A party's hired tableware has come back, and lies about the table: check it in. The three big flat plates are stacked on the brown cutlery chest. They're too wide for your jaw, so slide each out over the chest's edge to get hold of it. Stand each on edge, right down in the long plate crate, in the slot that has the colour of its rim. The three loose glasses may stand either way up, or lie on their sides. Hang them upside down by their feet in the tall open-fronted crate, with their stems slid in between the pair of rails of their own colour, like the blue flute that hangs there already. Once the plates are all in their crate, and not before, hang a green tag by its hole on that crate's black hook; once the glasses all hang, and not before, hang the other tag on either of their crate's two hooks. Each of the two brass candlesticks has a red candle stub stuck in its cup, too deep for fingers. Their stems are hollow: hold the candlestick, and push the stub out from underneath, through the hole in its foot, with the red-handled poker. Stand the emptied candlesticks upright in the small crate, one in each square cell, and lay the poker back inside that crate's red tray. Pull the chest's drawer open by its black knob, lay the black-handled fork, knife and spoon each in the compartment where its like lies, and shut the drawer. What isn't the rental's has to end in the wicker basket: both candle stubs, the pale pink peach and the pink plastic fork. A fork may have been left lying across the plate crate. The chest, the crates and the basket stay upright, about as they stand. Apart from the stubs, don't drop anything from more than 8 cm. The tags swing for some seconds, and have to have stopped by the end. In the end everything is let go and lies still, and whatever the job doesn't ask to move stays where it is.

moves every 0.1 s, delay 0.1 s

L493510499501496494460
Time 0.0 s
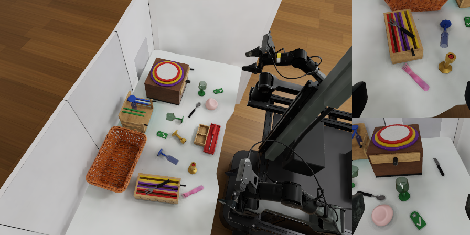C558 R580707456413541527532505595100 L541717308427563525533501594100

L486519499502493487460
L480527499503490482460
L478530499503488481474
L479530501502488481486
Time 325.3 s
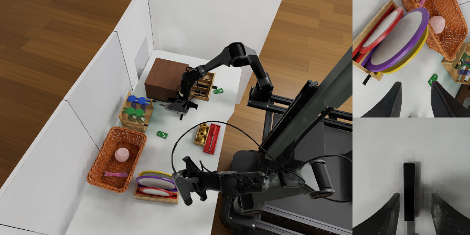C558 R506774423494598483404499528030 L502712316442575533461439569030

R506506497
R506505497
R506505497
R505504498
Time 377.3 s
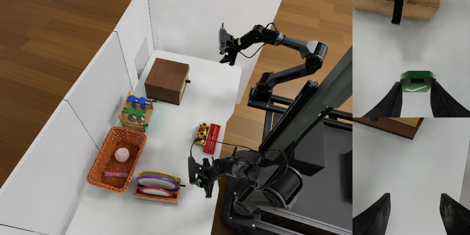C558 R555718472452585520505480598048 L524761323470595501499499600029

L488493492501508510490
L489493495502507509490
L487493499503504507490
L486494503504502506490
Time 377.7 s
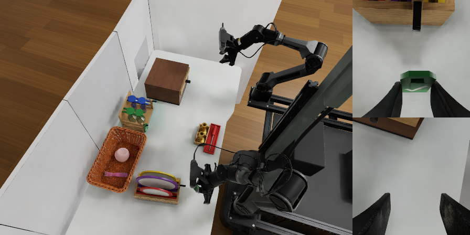C558 R555718472452585520505480598048 L522761318464593500509503600029

L485494505504502505490
L486495505504501504490
L487496504503501503490
L488496505503501503490
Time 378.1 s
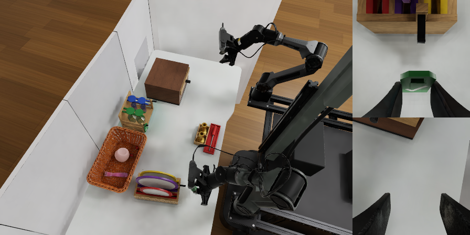C558 R555718472452585520505480598048 L519761317462592501511504599029

L490495506504501503490
L491494507504500503490
L492493507504500503490
L493493507504499503490
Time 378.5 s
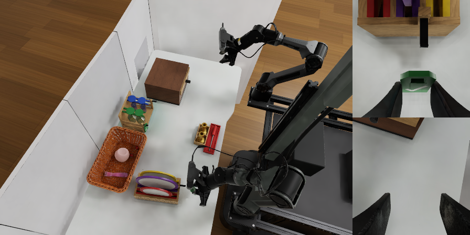C558 R555718472452585520505480598048 L518762316461592501512504599029

L493493507504500503490
L493494507504499503490
L494494506503499503490
L495495504502499502490
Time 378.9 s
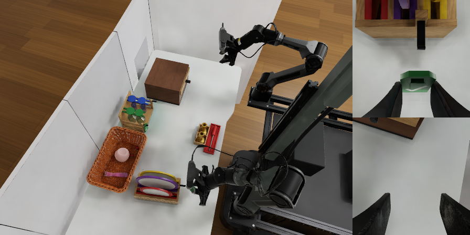C558 R555718472452585520505480598048 L518762317461592503512503599029

L497496502
L499498501
hold
hold
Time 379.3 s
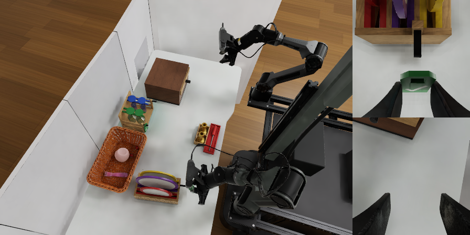C558 R555718472452585520505480598048 L517760318459591504512502599029

hold
L498500500
L496499500
L495499500
L496499500
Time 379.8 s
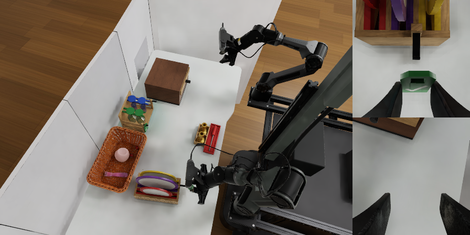C558 R555718472452585520505480598048 L516760319459591504512501599029

L497501500
L498502500
L498503499
L498504499
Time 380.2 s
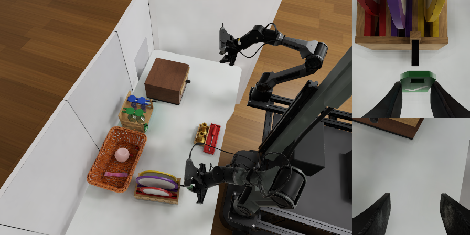C558 R555718472452585520505480598048 L515759319458591504512501599029

L498505499
L497505500
L497505501
L496505501
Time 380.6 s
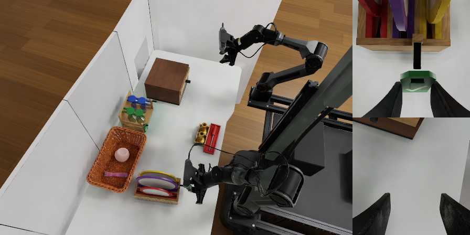C558 R555718472452585520505480598048 L514760319459591504511501599029

L496505501
L497505500
L497505500
L497505500
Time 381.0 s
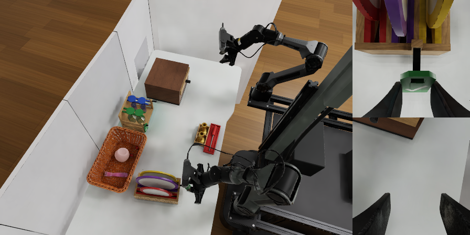C558 R555718472452585520505480598048 L512760319458591504511501599029

L497505500
L497505500
L496504501
L495504501
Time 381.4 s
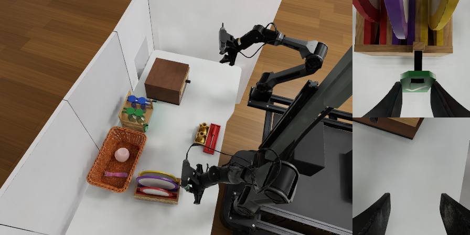C558 R555718472452585520505480598048 L512761319459591504511501599029

L495503501
L495503502
L495502502
L494502502
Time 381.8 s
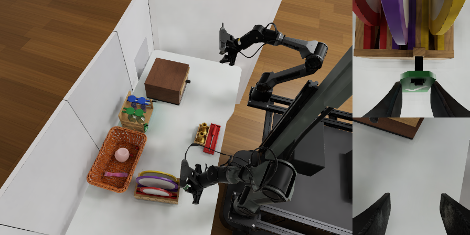C558 R555718472452585520505480598048 L510761319459591503511501599029

L496502501
L497502501
L499502501
L499502501
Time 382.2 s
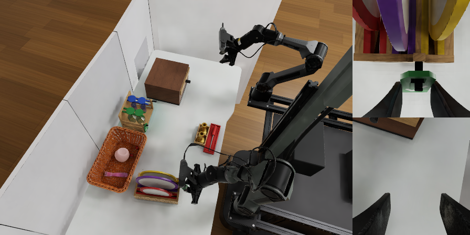C558 R555718472452585520505480598048 L509761319459591503511501599029

L499502501
L499502501
L500502501
L501502501
L501502500
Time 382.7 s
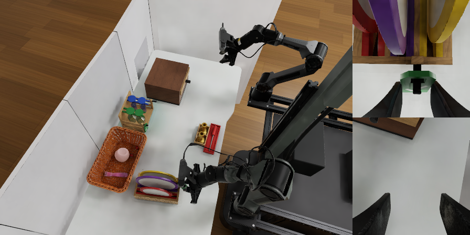C558 R555718472452585520505480598048 L509761319459591504512501599029

hold
hold
hold
hold
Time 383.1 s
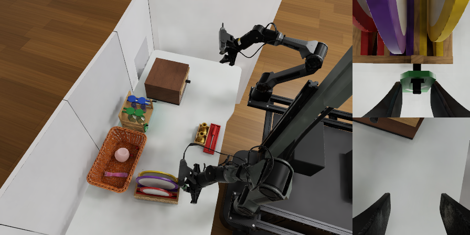C558 R555718472452585520505480598048 L509762319459591504512501599029

L500500499500500500516
L500500499500500500516
L501500500500500500514
L501500500
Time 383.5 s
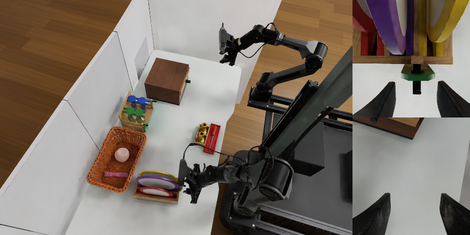C558 R555718472452585520505480598048 L509762319459591504512501599043

hold
hold
hold
hold
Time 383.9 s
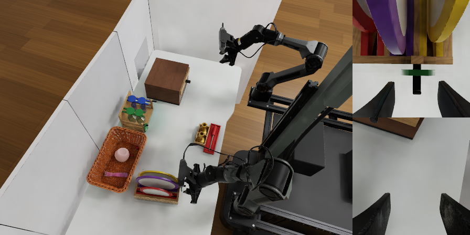C558 R555718472452585520505480598048 L509762319459591504512501599044

hold
L511496498
L521492497
L526487494499500501500
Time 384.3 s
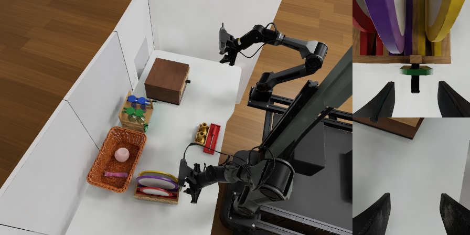C558 R555718472452585520505480598048 L510761320459591505512500599044

L526485490
L515477484498497502500
L505471481498496503500
L494463477498496505500
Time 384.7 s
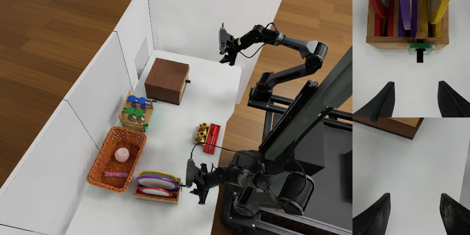C558 R555718472452585520505480598048 L516754317456590503510502599044

L484455476499496506500
L479448475499497507500
L478446474498498507500
L478444472498498508500
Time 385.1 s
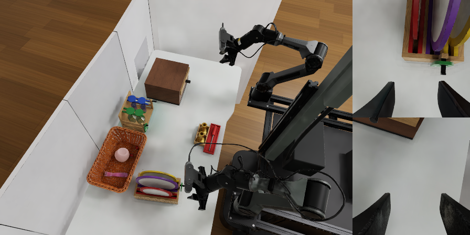C558 R555718472452585520505480598048 L511741308451587498504504600044

L478443471498498508500
L478441470499498508500
L478440470499499509500
L486459482500500506500
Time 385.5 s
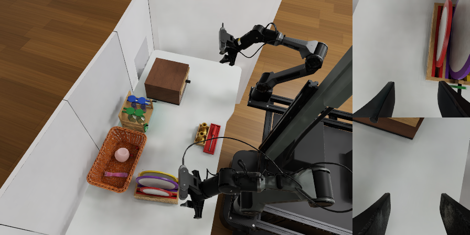C558 R555718472452585520505480598048 L503723297444583494499507600044

L493478493500501504500
L499493501
L500497502
L499496502
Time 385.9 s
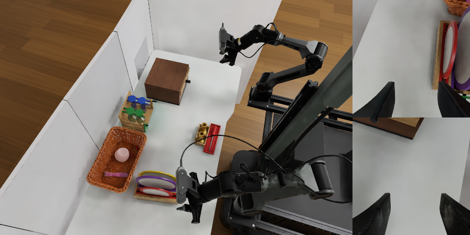C558 R555718472452585520505480598048 L501716294441581494499507600044

L499496501
L499496501
L499497501
L499498501
hold
